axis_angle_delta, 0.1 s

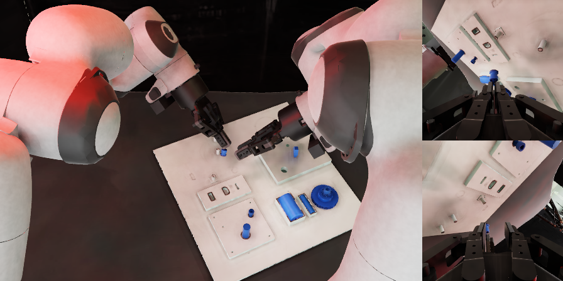R 466 -147 115, -11 80 -59, -80 28 53, 28. L 500 -100 110, -58 -54 -61, 81 -31 -49, 3. Camera -128 -50 961, 59 -2 -81, -4 -100 0

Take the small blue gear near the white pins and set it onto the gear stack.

right position: 0.8 0.2 -0.2; rotation: -0.65 0.62 -0.44 0.6; gripper: 2.8
left position: -0.9 0.3 0.4; rotation: 0.24 0.95 0.21 2.6; gripper: 0.0
